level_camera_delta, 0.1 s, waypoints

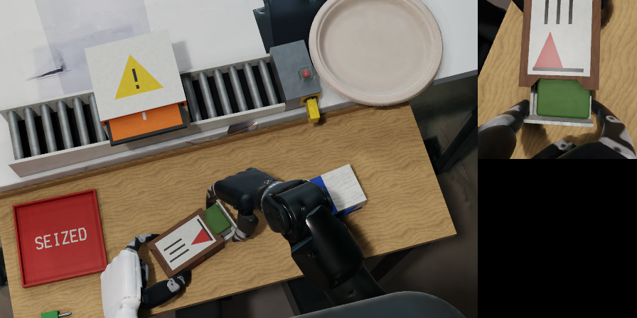R -29 1156 278, -29 90 -34, -60 11 79, 59, tips -17 74 179, -18 148 188, -23 86 125, -40 84 125, -57 84 117. L -107 1146 225, 69 48 54, -60 -2 80, 63, tips 21 83 170, 21 164 175, 26 105 118, 46 107 114, 62 108 107. Camera 1121, 0 95 32, 100 0 0

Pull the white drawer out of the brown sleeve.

R509501506500500500454t500500500 L493501496498501499454t500500500i500500500
